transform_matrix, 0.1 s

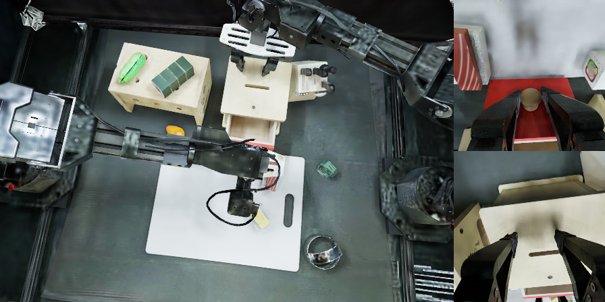R 252 -37 122, 1 0 -100, -17 -98 0, 41. L 64 -39 54, 26 -1 -97, 5 100 0, 22. Camera -104 -3 728, 25 2 -97, 8 -100 0
right matrix: 0.985 -0.173 0.011 0.252 -0.173 -0.985 -0.002 -0.037 0.011 0.000 -1.000 0.122; gripper: 0.041
left matrix: -0.964 0.054 0.259 0.064 0.053 0.999 -0.011 -0.039 -0.260 0.003 -0.966 0.054; gripper: 0.022

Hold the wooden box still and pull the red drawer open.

right matrix: 0.986 -0.164 0.001 0.250 -0.164 -0.986 -0.010 -0.038 0.002 0.010 -1.000 0.114; gripper: 0.042
left matrix: -0.965 0.053 0.258 0.058 0.051 0.999 -0.011 -0.039 -0.258 0.002 -0.966 0.054; gripper: 0.014
